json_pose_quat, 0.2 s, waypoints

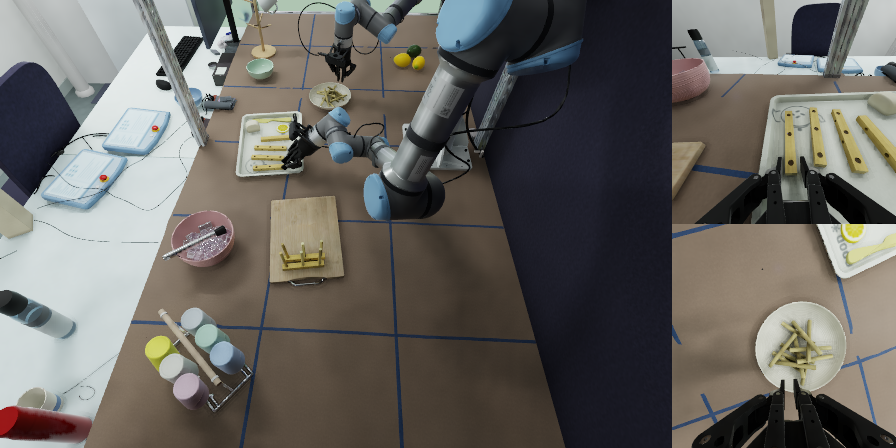R 404 -340 97, 5 -11 -99, 94 -32 9, 16. L 611 142 27, 73 9 -68, 11 -99 -1, 32. Camera 357 1109 1015, 3 -57 -82, -100 -4 -1
{"right": {"position": [0.404, -0.340, 0.097], "rotation": [0.061, 0.811, 0.582, -0.010], "gripper": 0.016}, "left": {"position": [0.611, 0.142, 0.027], "rotation": [0.026, -0.915, -0.050, -0.400], "gripper": 0.032}}

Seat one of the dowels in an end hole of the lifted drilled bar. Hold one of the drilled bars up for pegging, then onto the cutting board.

{"right": {"position": [0.401, -0.336, 0.094], "rotation": [0.102, 0.677, 0.728, -0.019]}, "left": {"position": [0.621, 0.144, 0.021], "rotation": [0.026, -0.914, -0.050, -0.401]}}
